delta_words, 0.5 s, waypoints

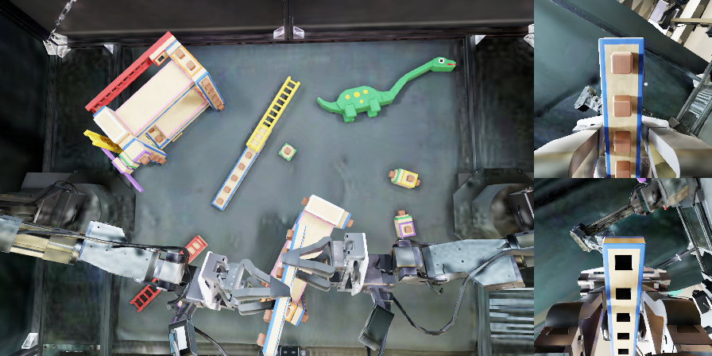R 2 555 -74, -100 0 -2, 1 87 -49, 30. L -6 532 -116, 97 -13 -21, 1 88 -48, 29. Camera 862, -6 99 10, 100 6 0

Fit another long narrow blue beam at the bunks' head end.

R right 0 tipaway 0 close 30 L right 0 tipaway 0 close 29
